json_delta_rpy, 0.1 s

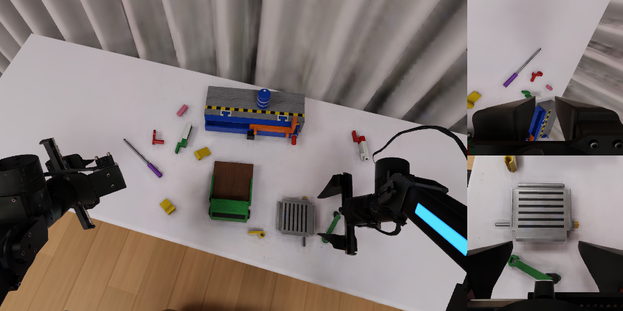R 338 -165 48, -2 50 -86, 100 9 3, 83. L 301 317 198, 70 6 -71, 65 37 67, 23. Camera 149 6 763, 38 7 -92, 20 -98 0

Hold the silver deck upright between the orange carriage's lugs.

{"right": {"grip": 1.00}}
